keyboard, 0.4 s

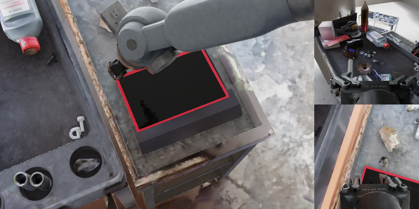R -75 923 401, -18 96 23, 77 0 63, 46. L -462 691 130, 19 59 78, 98 -5 -20, 102. Camera 865, 0 95 32, 100 0 0

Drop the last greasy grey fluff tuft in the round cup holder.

R> d5 f17 w14 e4 l1
